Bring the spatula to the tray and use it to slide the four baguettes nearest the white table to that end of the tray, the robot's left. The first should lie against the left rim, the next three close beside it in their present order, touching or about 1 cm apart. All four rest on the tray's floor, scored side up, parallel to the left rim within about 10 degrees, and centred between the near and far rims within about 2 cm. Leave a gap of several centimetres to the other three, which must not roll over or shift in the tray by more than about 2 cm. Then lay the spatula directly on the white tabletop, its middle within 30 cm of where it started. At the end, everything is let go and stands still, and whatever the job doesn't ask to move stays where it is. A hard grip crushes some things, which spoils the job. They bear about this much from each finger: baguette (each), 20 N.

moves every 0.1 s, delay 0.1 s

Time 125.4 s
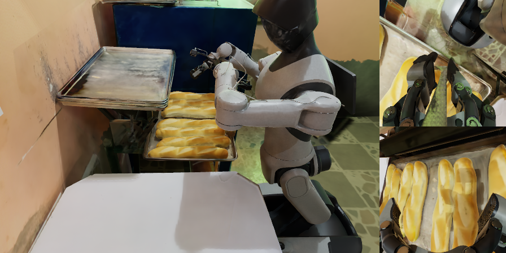C536 R499648577420552469492542590121e616655596 L561669513533592522558498419014e533610419

L518492481
L511494472
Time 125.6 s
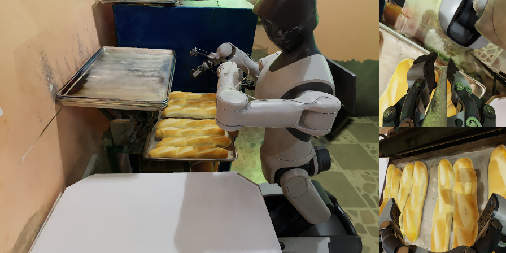C536 R499648577420552469492542590121e616655596 L565667508533592521558498419014e533609414

L508496465
L502499470
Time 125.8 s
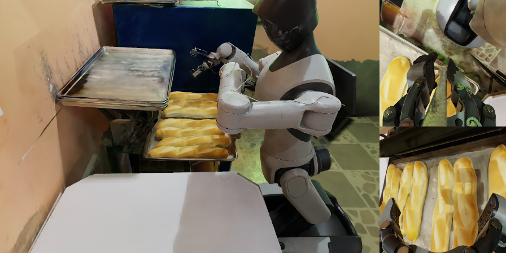C536 R499648577420552469492542590121e616655596 L566667503533592521558498418014e534608410

L499501478
L493504489
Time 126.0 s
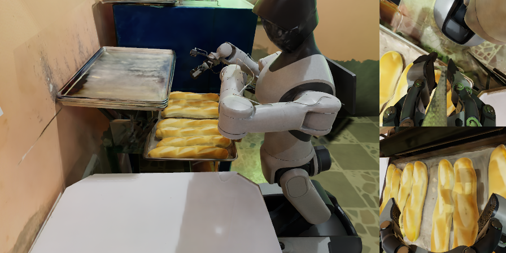C536 R499648577420552469492542590121e616655596 L565667497533592521558498418014e534609404

L489506495
L488507499
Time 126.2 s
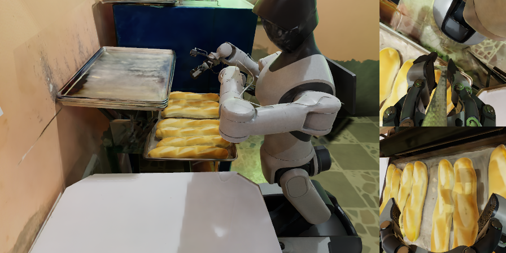C536 R499648577420552469492542590121e616655596 L564667495533592522557499418014e535609401

L488508500
L495505501
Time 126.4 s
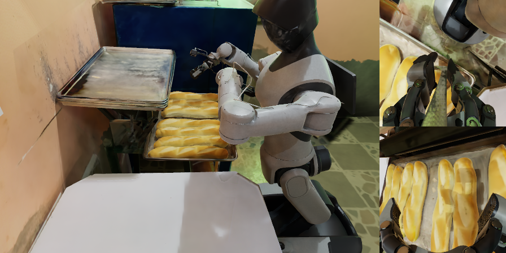C536 R499648577420552469492542590121e616655596 L561669495533592522557499418014e535610401

L500502501
L502500501
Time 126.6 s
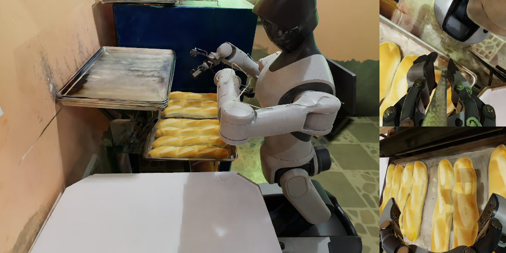C536 R499648577420552469492542590121e616655596 L559670495533592522558498418014e535611400

L502500501
L502500501
